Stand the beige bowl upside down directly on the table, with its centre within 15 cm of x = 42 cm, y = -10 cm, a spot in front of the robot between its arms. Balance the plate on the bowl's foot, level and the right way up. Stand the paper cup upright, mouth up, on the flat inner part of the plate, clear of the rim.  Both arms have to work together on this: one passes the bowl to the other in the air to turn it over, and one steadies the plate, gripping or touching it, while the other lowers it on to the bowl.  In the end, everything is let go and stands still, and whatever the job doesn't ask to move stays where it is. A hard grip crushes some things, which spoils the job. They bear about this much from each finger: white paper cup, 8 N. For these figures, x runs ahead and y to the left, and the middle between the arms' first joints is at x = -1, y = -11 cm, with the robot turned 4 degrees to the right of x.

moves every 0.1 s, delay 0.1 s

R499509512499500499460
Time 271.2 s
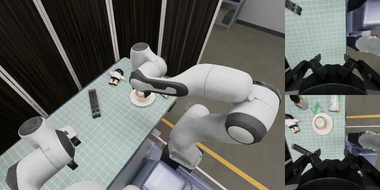C553 R497687394498600502575503434085e585604314 L416693299499600496573498432085e502604221

R498519523498500498460
R498526532498500497460
R498516521499500498460
R498511517499500499462
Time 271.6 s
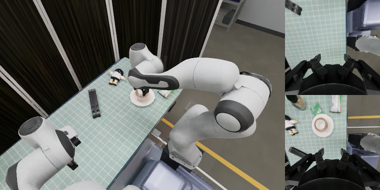C553 R496696403501600500574499433053e577600321 L416693299499600496573498432085e502604221

R499514521498500499471
R498524531498501498481
R497518523499500498490
R497513518499500498500
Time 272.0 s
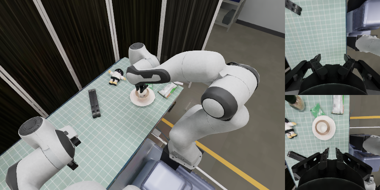C553 R495703413503600497574496433024e569598330 L416693299499600496573498432085e502604221

R499514520498500498500
R499524530498500497500
R498518522
R497513518499500499500
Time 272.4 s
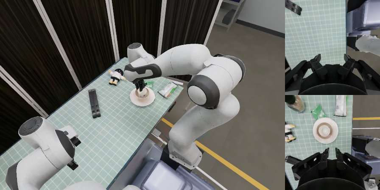C553 R495711421505600495574493433024e560597340 L416693299499600496573498432085e502604221

R499513520498500498500
R499524530497501497500
R497519522
R496513519499500499500
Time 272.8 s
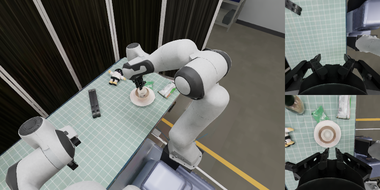C553 R494718431508599492573489432024e552598350 L416693299499600496573498432085e502604221

R498513519498500499500
R499522527497500498500
R498519521
R497510515
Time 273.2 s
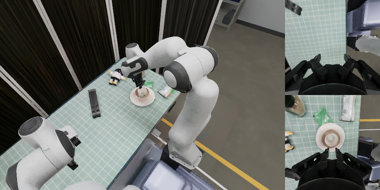C553 R494725439510599490572485433024e545601358 L416693299499600496573498432085e502604221

R498506511499500499500
R499511513
R498512513
R498507509
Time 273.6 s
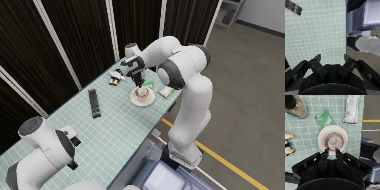C553 R493729443512599489572484433024e541603363 L416693299499600496573498432085e502604221

R500504507499500499500
R500505507
R499506507
R499505506
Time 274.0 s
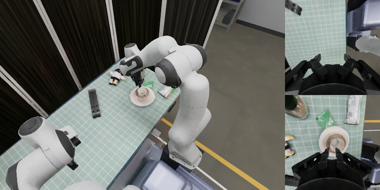C553 R493730446513598488572483433024e538605366 L416693299499600496573498432085e502604221

R500504506
R500503505
R500502502
hold
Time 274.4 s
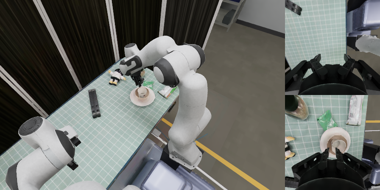C553 R493731448513598488572483433024e537606368 L416693299499600496573498432085e502604221

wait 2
R501512498
R502524497
R503532497499500500500
R503530498
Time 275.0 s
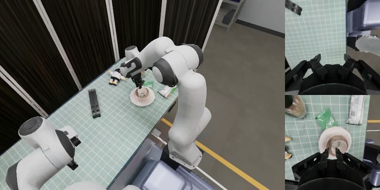C553 R494739446513598487572482433024e536607370 L416693299499600496573498432085e502604221

R502517500
R501509500
R500503499500500500483
R500502500500500500483
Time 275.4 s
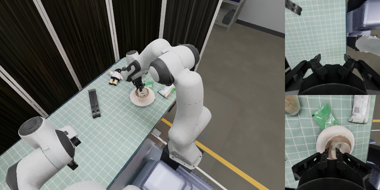C553 R495744446513598487572482433020e534609372 L416693299499600496573498432085e502604221

R500501501500501500487
hold
hold
hold
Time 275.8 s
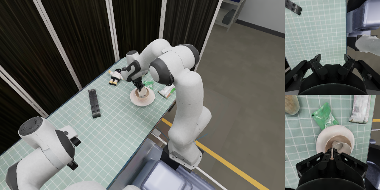C553 R495744446513598487571482432007e534610372 L416693299499600496573498432085e502604221

hold
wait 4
R501500499496500496500
R501500498492500491500
R500498500490500489500
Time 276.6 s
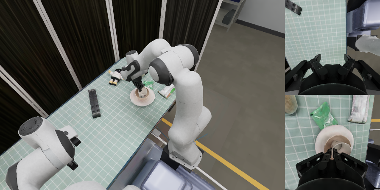C553 R496745445518597481570474434007e532611374 L416693299499600496573498432085e502604221

R499496501490499489500
R502493500492499491500
R502491501494500492500
R501480500497500496500
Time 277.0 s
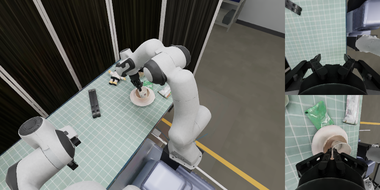C553 R496742445530590470566457438007e528615378 L416693299499600496573498432085e502604221

R500470500
R500455501506500506500
R501448500511500511500
R503468497508500508500
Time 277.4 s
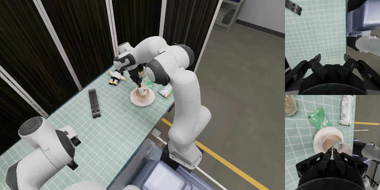C553 R494726446524594476569466436007e531611374 L416693299499600496573498432085e502604221

R504493496
R499511502
R498506503
R500495499
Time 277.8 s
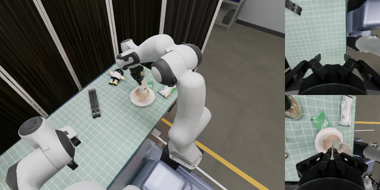C553 R495725446523595477569468435007e536607369 L416693299499600496573498432085e502604221

R501496498
hold
R500503501
hold
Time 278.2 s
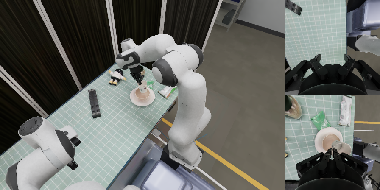C553 R495724445523595477569468435007e536607369 L416693299499600496573498432085e502604221

hold
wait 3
R487501493502500501500
R473503486503500502500
R464505481503500503500
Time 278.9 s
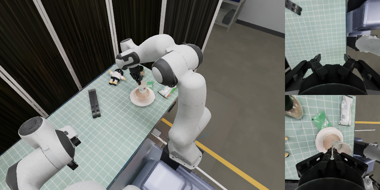C553 R490724443522596480570470435007e536607368 L416693299499600496573498432085e502604221

R479504488
R483503492501500502500
R477504489502500503500
R465506482502500503500
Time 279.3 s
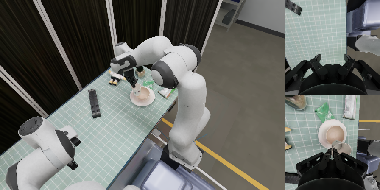C553 R481725438519597482571474434007e534607366 L416693299499600496573498432085e502604221

R478505487
R481504492501500502500
R476503491502500503500
R465505482503500503500
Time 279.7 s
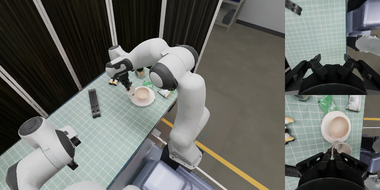C553 R470727432516598485572478434007e532607365 L416693299499600496573498432085e502604221

R477505487
R482510493501501502500
R480514493501501502500
R475515488502500502500
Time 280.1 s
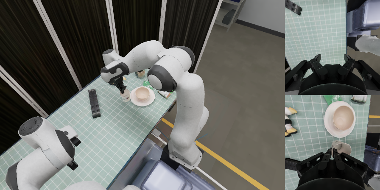C553 R462729428514598487571481433007e529608364 L416693299499600496573498432085e502604221

R484523491
R496530501
R500537504
R497530501
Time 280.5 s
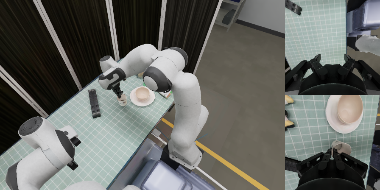C553 R457742425513598488572482432007e524611367 L416693299499600496573498432085e502604221

R497519499
R499509500
R499508500
R499505500500500501517
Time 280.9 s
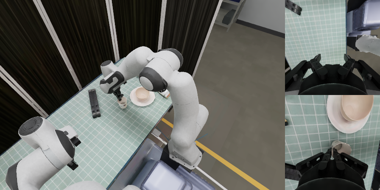C553 R457747425513598488572482433007e521614369 L416693299499600496573498432085e502604221

R499502501500500501517
R499500500499500501513
hold
hold
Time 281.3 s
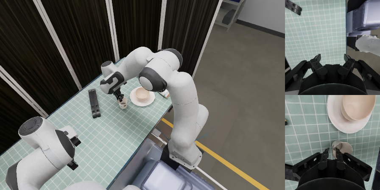C553 R457747425513598488572483433024e521614369 L416693299499600496573498432085e502604221

hold
hold
hold
hold
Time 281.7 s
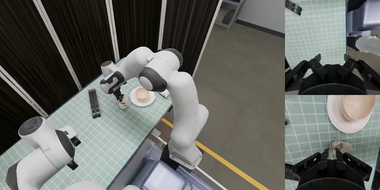C553 R456747425512598488572483433024e521614369 L416693299499600496573498432085e502604221

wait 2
R497477503
R494453506
R496459504
R501487500
